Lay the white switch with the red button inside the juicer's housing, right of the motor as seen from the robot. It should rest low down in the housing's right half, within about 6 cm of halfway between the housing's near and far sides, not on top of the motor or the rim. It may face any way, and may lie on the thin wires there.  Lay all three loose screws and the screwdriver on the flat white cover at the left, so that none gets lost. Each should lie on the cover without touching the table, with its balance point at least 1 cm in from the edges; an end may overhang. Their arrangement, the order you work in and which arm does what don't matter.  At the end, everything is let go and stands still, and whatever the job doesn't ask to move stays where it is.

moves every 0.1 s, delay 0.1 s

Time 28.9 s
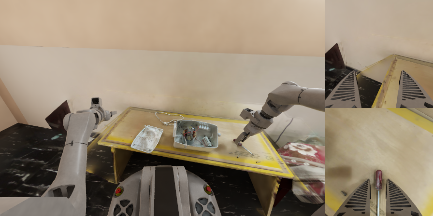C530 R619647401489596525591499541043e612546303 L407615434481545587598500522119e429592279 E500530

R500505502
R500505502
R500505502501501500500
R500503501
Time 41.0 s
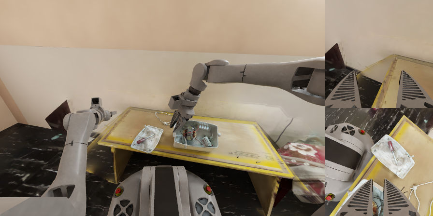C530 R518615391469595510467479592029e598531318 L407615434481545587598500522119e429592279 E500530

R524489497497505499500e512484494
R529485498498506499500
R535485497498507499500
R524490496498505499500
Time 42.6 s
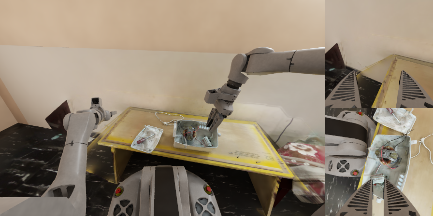C530 R565609387481598507496492600029e615521305 L407615434481545587598500522119e429592279 E500530

R522495499499506500500
R529502495498507500500
R536503495498508500500
R525501497499505499500
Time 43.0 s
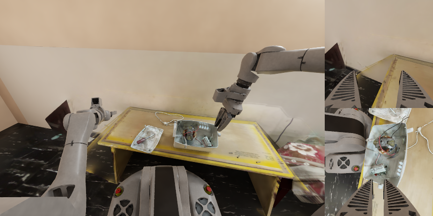C530 R576609386482598507504494600029e618520301 L407615434481545587598500522119e429592279 E500530

R523506497499505499500e504494494
R527513496498506499500e504496494
R527511500500507500500
R522518498499507500500
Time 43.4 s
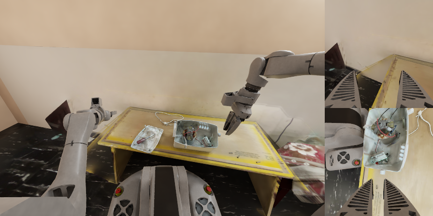C530 R586614385485599507512495599029e620520299 L407615434481545587598500522119e429592279 E500530

R521527495498508500500
R520531494498508500500
R513521494498506500500
R509523495498506500500
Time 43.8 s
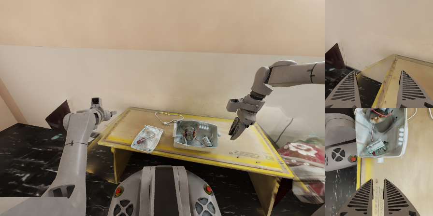C530 R594624384486599506520497598029e620524298 L407615434481545587598500522119e429592279 E500530

R509530496499507500500
R510534494498507500500
R507525494498506500500e498505503
R503521496498505500500
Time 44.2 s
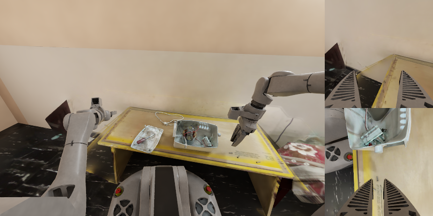C530 R599636382488599505529498596029e620528298 L407615434481545587598500522119e429592279 E500530

R501517501499504501500
R500517501500503501500
R498514500500503501500
R497510500
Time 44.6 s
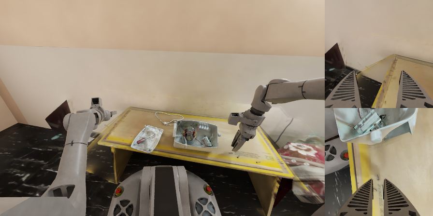C530 R600643382488599505533499594029e619530299 L407615434481545587598500522119e429592279 E500530

R498506501
R496505502
R495504503
R495504502
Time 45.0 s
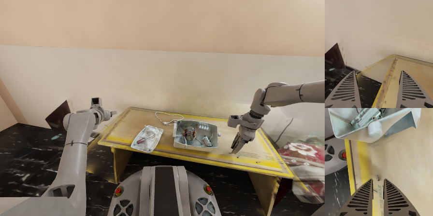C530 R601646382489599505534499594029e618531299 L407615434481545587598500522119e429592279 E500530

R495504502
R495505502
R495503502
R495500502
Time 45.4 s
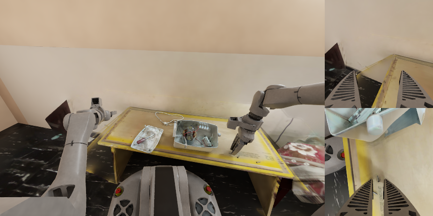C530 R601648382489599505534499594029e618532300 L407615434481545587598500522119e429592279 E500530

R495498503
R495498503
R497499501
hold
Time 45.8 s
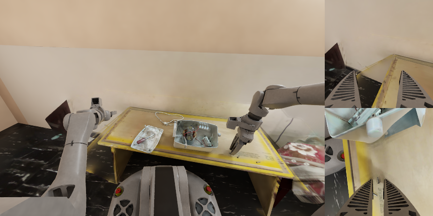C530 R600648382488599505534499594029e618533300 L407615434481545587598500522119e429592279 E500530

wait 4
R499502500
R499505500
R500506499
R500505500
R500503501
